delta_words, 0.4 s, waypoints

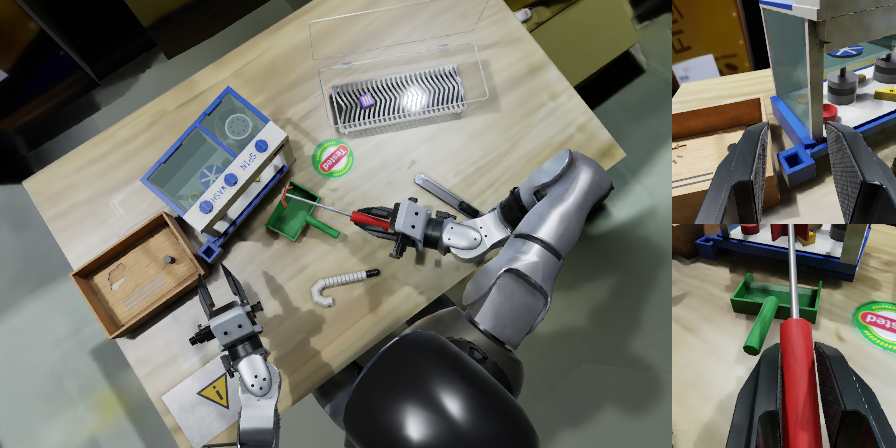R 43 778 133, -92 28 26, 27 0 96, 17. L -183 724 40, -45 13 88, 89 13 44, 30. Camera 835, 0 99 16, 100 0 0

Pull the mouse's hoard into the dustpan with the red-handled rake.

R left 1 away 5 tipleft 1 close 17 L right 9 down 15 away 26 tipnear 4 ccw 15 tipright 9 open 2
